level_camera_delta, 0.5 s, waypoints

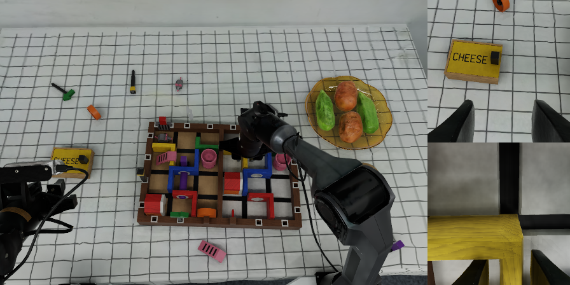R 96 818 338, -1 100 6, 100 1 -3, 27. L -310 630 193, -5 74 67, 100 0 8, 37. Camera 866, 2 91 42, 100 -2 0

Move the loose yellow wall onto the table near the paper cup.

R501489499500499500473 L500500500500500500501
